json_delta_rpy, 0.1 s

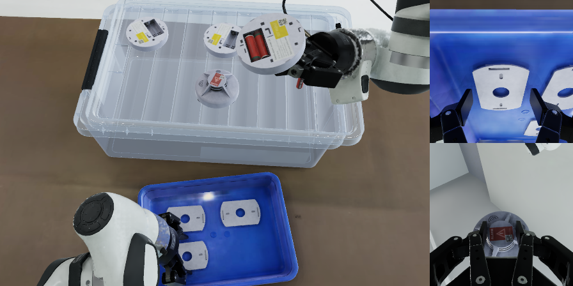R 410 -38 453, -52 73 45, -78 -62 11, 45. L 225 101 15, 8 -33 -94, 98 19 2, 76. Camera 1 13 910, 50 4 -87, 7 -100 -1

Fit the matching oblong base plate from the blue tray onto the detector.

{"right": {"grip": 0.06}, "left": {"grip": 0.75}}
